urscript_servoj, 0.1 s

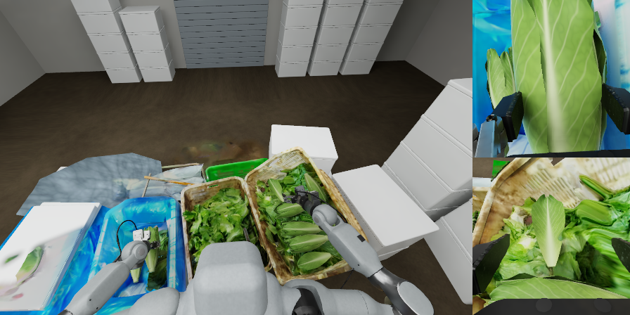R joints -92 6 57 118 90 -34 11, 544 -335 636, 78 21 -59, 26 -97 1, 100. L joints -8 16 61 -129 -115 33 -43, 336 455 488, 40 17 -90, 19 -98 -10, 67. Camera -78 -18 1616, 68 -1 -73, -4 -100 -2
servoj([-1.6026, 0.1115, 1.0012, 2.0534, 1.5686, -0.5863, 0.1964]) # right
rq_move(0) # right
servoj([-0.1344, 0.2863, 1.0724, -2.2597, -2.0097, 0.5789, -0.7423]) # left
rq_move(86) # left

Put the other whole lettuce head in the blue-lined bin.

servoj([-0.1196, 0.3200, 1.1003, -2.2065, -1.9458, 0.5477, -0.6776]) # left
rq_move(111) # left
